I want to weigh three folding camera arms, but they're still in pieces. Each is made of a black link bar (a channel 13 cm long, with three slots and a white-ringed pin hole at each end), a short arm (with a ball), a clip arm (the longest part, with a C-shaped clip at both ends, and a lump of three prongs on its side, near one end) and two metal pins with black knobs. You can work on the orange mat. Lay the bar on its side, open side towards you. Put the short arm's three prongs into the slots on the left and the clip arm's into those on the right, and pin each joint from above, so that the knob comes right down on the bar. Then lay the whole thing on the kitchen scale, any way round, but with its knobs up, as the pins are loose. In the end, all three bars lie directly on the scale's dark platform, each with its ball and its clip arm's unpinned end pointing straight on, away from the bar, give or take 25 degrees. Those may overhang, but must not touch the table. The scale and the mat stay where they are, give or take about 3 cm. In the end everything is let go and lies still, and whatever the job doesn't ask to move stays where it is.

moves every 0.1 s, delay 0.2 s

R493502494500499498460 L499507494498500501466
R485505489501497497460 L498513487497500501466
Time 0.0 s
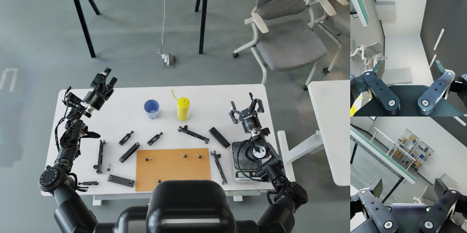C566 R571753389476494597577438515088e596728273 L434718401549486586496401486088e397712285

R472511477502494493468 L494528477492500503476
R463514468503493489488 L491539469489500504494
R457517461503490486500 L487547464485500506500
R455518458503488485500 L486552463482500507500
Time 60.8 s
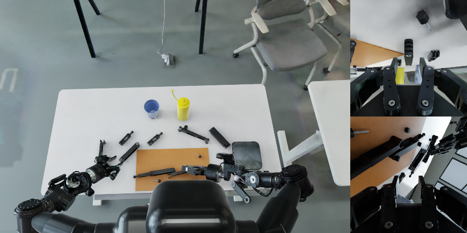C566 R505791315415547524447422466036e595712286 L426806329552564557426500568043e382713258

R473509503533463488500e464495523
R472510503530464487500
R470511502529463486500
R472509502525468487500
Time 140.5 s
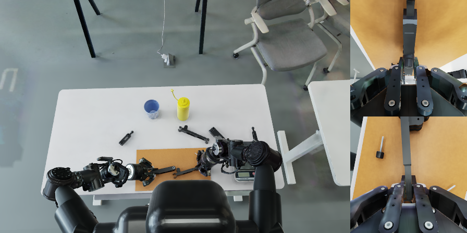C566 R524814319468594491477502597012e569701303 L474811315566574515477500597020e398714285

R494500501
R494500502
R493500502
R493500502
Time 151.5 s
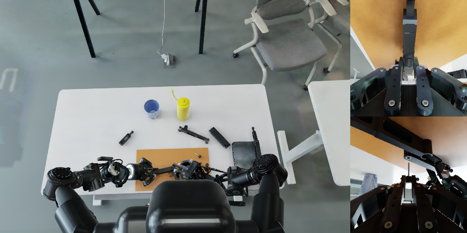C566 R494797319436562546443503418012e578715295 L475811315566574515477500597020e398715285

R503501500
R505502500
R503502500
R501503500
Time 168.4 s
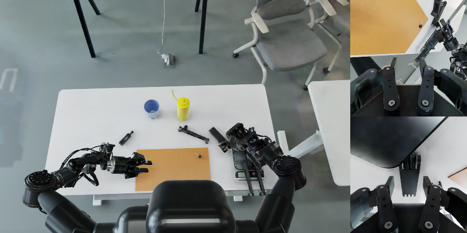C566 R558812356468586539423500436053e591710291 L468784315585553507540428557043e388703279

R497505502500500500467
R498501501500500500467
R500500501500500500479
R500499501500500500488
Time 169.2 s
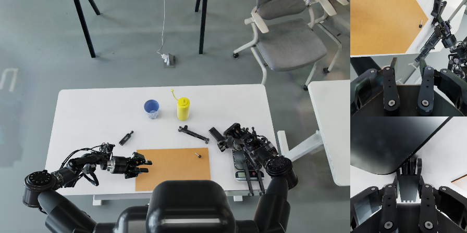C566 R556816357468587538423500436034e587713292 L468784315585553507540428557043e388703279

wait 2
R500490500
R500481500
R487468497498499502490
R473462491495498505490
R456466486493496509490
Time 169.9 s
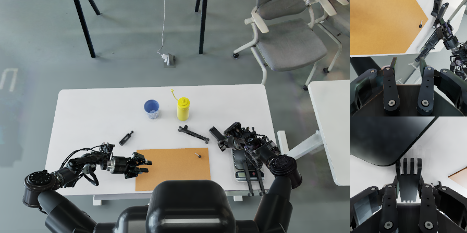C566 R556811356467587537423498436034e589710292 L468784315585553507540428557043e388703279

R448474481491495510490
R443483474489493512490
R442487472489493513490
R445492468488493513490
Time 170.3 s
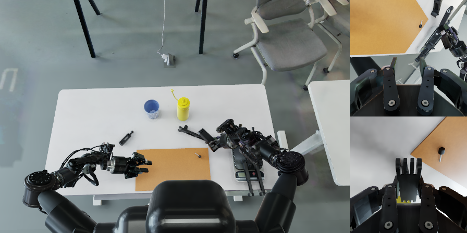C566 R538799349455586524428481433034e590702294 L468784315585553507540428557043e388703279

R445493465487493513490
R449495462487493512490
R450496459487493513490
R451496457488494512490
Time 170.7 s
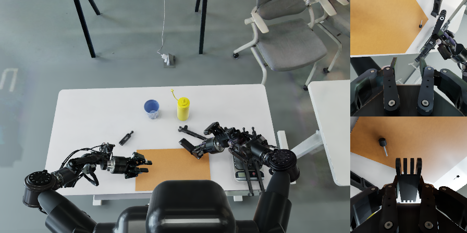C566 R515796335438578503441456432034e585705296 L468784315585553507540428557043e388703279

R453496456489495511490
R458494460491495509490
R463494466492496507490
R472495477495498505490
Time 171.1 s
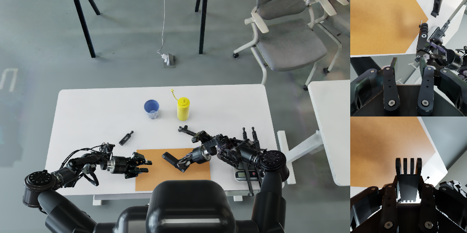C566 R496794318426566486455437437034e579711297 L468784315585553507540428557043e388703279

R480496484497498503490
R490498493
R496499497
hold
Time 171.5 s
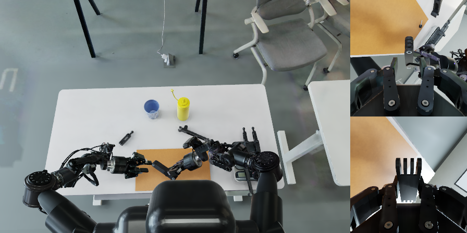C566 R485792310423560479462430440034e575714297 L468784315585553507540428557043e388704279

hold
L509506501
L517512501
L521512500
L520511500
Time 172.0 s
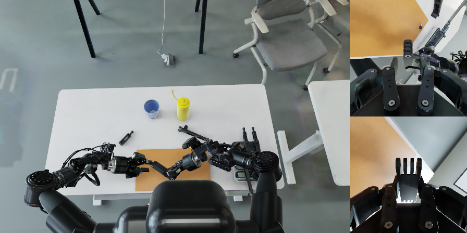C566 R485792309423560479462430440034e575714297 L470786315584553507540428557043e389705280

L515509500
L511507499
L505503500499499499465
L502501500499499499465
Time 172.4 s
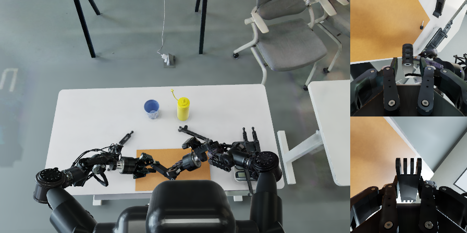C566 R485792309423560479462430440034e575714297 L477790316585553507540428557043e393709282

L500500500500500500476
L500499499500500500489
L500500499500500500489
L500500500500500500489
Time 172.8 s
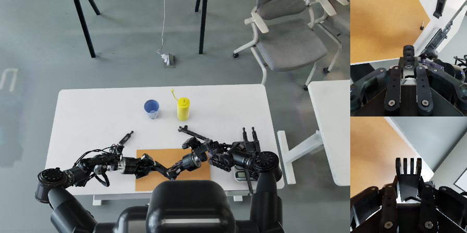C566 R485792309423560479462430440034e575714297 L477791316585552508539428557021e394710283

L500500500
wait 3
R501500500500500500514
R501500500500500500514
R500500500500500500510
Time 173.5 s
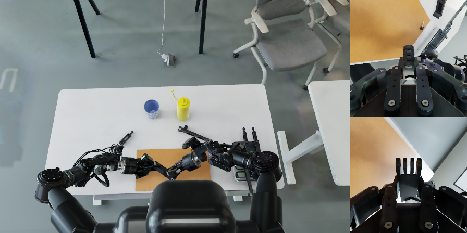C566 R485792309423560479462430440035e575714297 L477791316585552508539428557021e394710282

hold
hold
hold
hold
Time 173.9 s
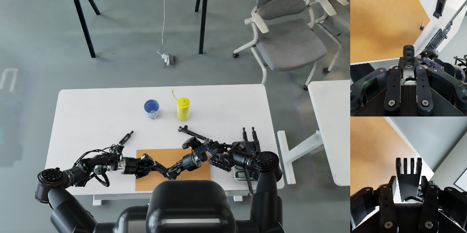C566 R485792309423560479462430440045e576713297 L477791316585552508539428557021e393710282

R507495502 L498502495495496501490
R514489504 L496505491491492502490
R517482509496509504500 L492511484482484504490
R515477510492518508500 L490515482474477506490
R509479509487528512490 L491523482468473507490
R502481507483535515490 L494527488465471507490
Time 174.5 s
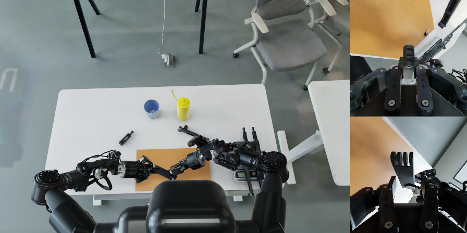C566 R489786311419556483460426446045e582712295 L476794312581558513529443577021e392709281

R498488505481537516493 L497527489469475506490
R495493506481537516500 L500524492475480505490
R494504506481536516500 L500519495483486503490
R493511506482536517500 L500515497489490502490
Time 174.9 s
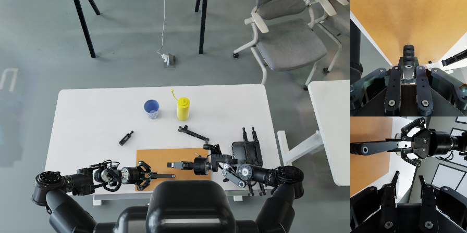C566 R489778316408536518462409487036e593719283 L473805308569571512496486599021e392711280

R491513504484531515500 L500513498495495501490
R490512503486526513500 L501511499
R491507504490519509500 L500508499
R492505503493513506500 L500506499
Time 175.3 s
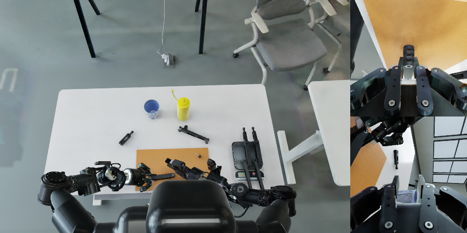C566 R487781320419525554486404523036e590734271 L472811307566574511484500599021e395714281

R496501503497506503500 L500505499
L500505499
L500503499
hold
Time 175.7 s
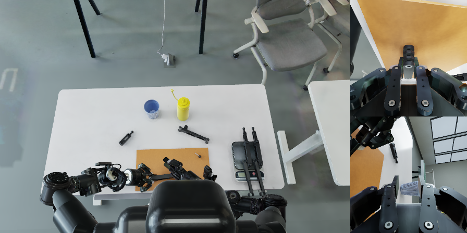C566 R484783321427524564497405532036e585741265 L473813307566574511484499599021e396716281

hold
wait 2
L500501499499500500514
L500501499499500500513
L500500499500500500510
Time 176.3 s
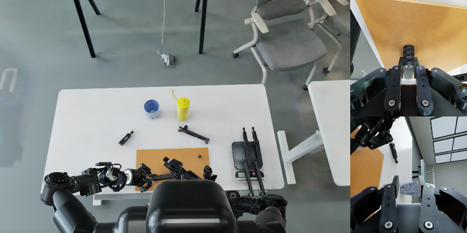C566 R484783321427524564497405532036e585741265 L473813307566574511484500599021e396717281

hold
hold
hold
hold
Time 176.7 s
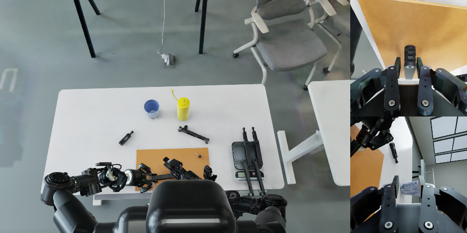C566 R484783321427524564497405532036e585741265 L473813307566574510484500599032e395716281

L494494500
L488487499
L477476503500497501507
L470468507500493501507
L461470521500486501500
L455474531501480501500
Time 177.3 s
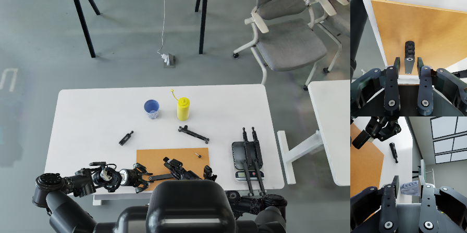C566 R484783321427524564497405532036e585741265 L467807307566575512481501598036e391711278

L453483537501476501500
L454490539500474501500
L456498541500474501500
L459503542501474501500
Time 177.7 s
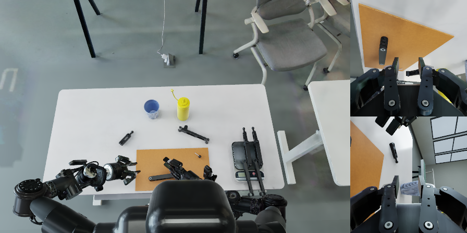C566 R484783321427524564497405532036e585741265 L449798319559575530453501588039e383702272

L462509543500475501500
L466513542500477501500
L475515538500482501500
L482517532500486500500
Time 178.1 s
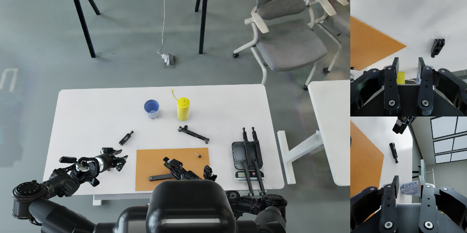C566 R484783321427524564497405532036e585741265 L434799335544576548426500568039e383702270

L490513524500491500500
L494510516500495500500
L499505509e504509501
L501502503
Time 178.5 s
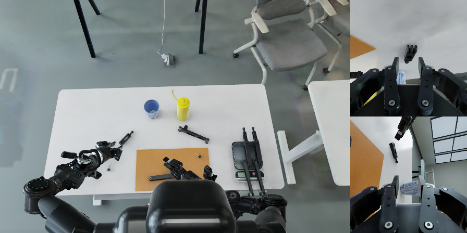C566 R484783321427524564497405532036e585741265 L424806349531576557413499549039e387709274

L502501499
hold
hold
hold
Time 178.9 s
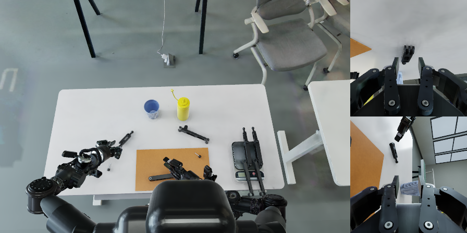C566 R484783321427524564497405532036e585741265 L423807350531576557412499548039e388711275

L504507506
L508515512
L510517513
L511516512
L508512510
L507509507
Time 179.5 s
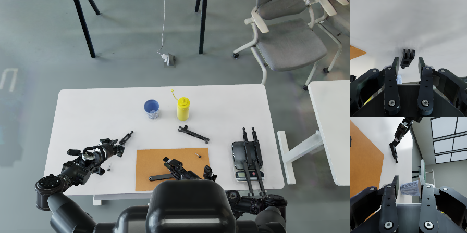C566 R484783321427524564497405532036e585741265 L425812354531576557412499548039e393716278

L503504504501500499470
L502501501501500499470
L500500500500500500480
L500500500500500500489
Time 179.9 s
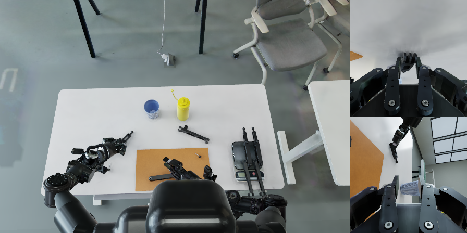C566 R484783321427524564497405532036e585741265 L427815357531576557413499548025e396719280

L500500500500500500489
L500500500500500500489
hold
hold
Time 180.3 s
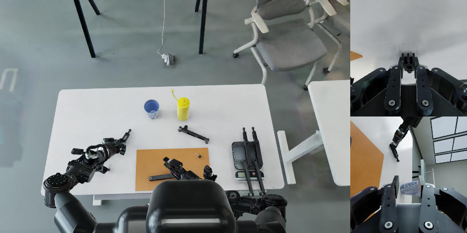C566 R484783321427524564497405532036e585741265 L427815357531576557412500548021e396719279

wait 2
L500490500
L500480500
L508467496497496490490
L516459490493491480490
L526463482489488472490
L532470476487486468490
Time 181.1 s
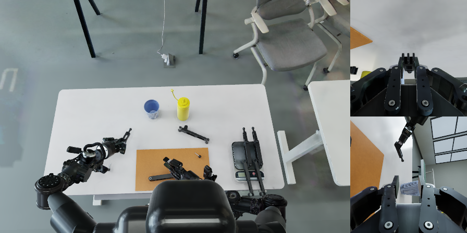C566 R484783321427524564497405532036e585741265 L431806354537574556411511544021e391714277

L535480472485485465490
L536485471485485464490
L537489470485484464490
L538490470484484463490
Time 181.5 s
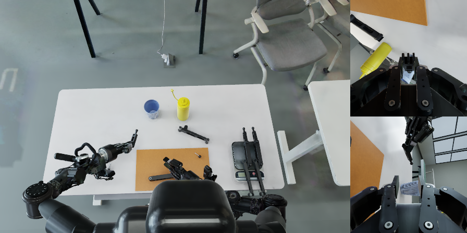C566 R484783321427524564497405532036e585741265 L445794345560561553422560519021e386713270

L540491469484485463490
L541491469485485464490e510534469
L539490471488488470490e512533466
L535490473489490474490
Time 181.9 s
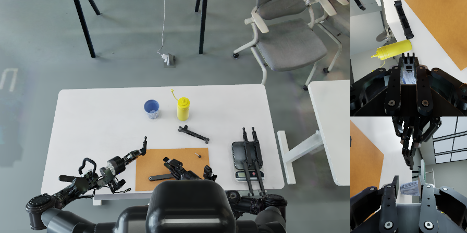C566 R484783321427524564497405532036e585741265 L461788334573536558463592489021e387721262

L526491480492493482490
L518493486495496489490
L508495495498498495490e506510484
L503498499e505507487
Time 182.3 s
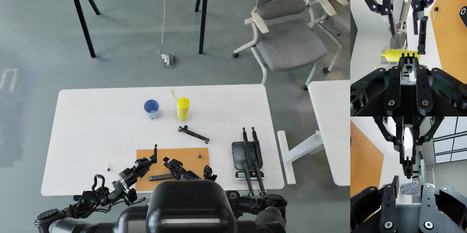C566 R484783321427524564497405532036e585741265 L473784325575520563496596473021e391731252

hold
hold
hold
hold
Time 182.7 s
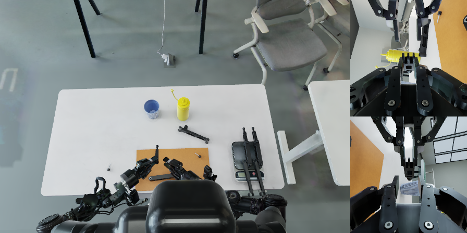C566 R484783321427524564497405532036e584741265 L475784324574519564499596472021e393733248

R493502506501499501500
R485504513503498502500
R482503516503499502500
R483502514
R486501510501499501500
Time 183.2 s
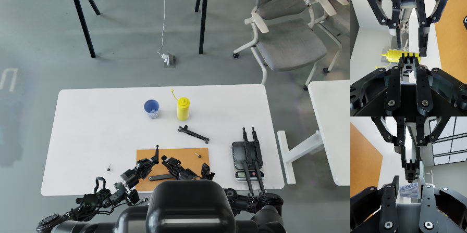C566 R481785324426522563498405530036e581742266 L475784324574519564499596472021e393733248

R490500507
R495499504500500501473
R497498502500500501473
R499499500500500500484
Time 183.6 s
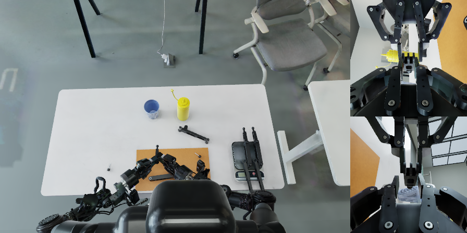C566 R477786328425521563498404529031e576743269 L475784324574519564499596472021e393733248

R499500500500500500489
R499500500500500500489
R499500500500500500489
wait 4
L500500499500500500514
L500500499500500500514
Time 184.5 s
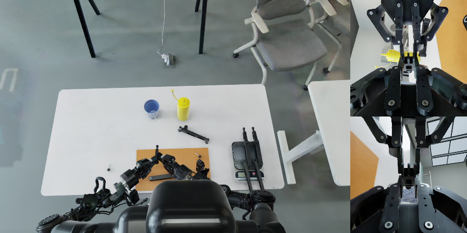C566 R476785328425520563499404529021e576743269 L475784324574519564499596472021e393733248

L500500500500500500511
L499503500
L499502500
hold
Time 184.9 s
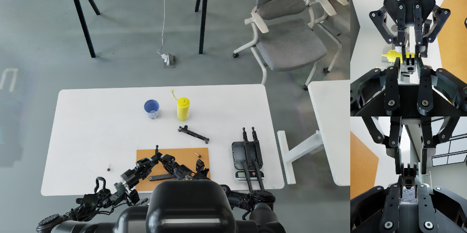C566 R476785328425520563499404529021e576743269 L475783324574518564500596472034e392733248

hold
R504498497502495498490 L492499494
R508497493504491496490 L485497487
R517497492509482492490 L485486487510504508500
R522497491512474490490 L488475489520509516500e484481488
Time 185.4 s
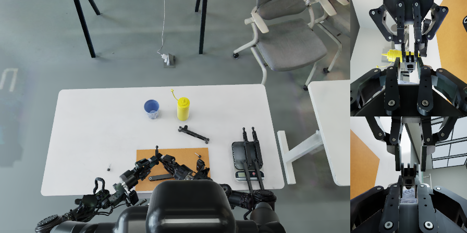C566 R477785327423521560496404528021e578741271 L473783323574519564500596472034e391731247

R518496492516469487490 L495467497530515523495e485481496
R509495488517467485490 L502468501536518528495
R493494490517466485490 L505466505541519528500
R481495493517466485490 L505467505542521527500
